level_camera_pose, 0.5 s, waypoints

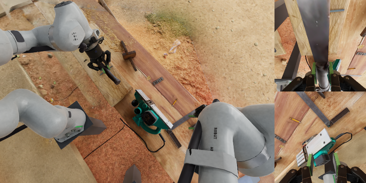R 249 604 38, -24 97 6, -13 3 -99, 47. L -178 670 336, 24 93 -28, 75 0 66, 26. Camera 878, 0 96 29, 100 0 0
R562651260476597506487503401047 L455668334524593472575500566026

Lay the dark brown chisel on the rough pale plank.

R580666257478597487551500414046 L419678368523593471577500564000
